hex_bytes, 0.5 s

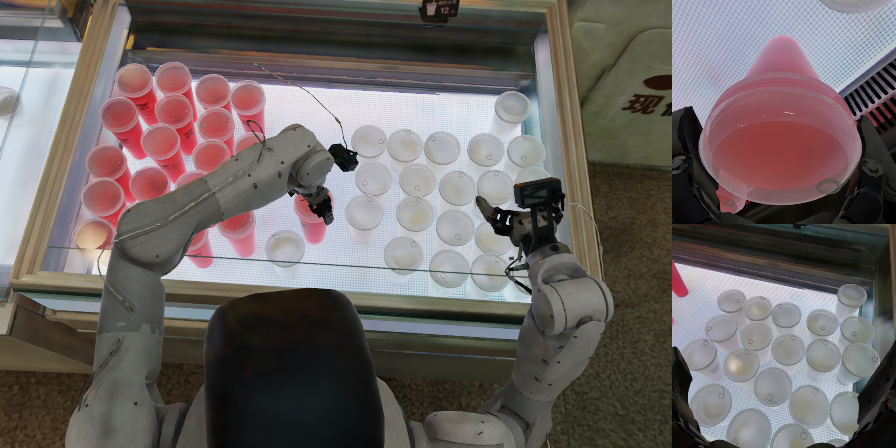R 330 881 443, -18 25 95, 98 -2 19, 126. L -34 1119 518, 7 100 3, 65 -3 -76, 102. Camera 1331, 1 92 39, 100 -1 0

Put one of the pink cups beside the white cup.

800800800800800800000686B969757AF7E499C636
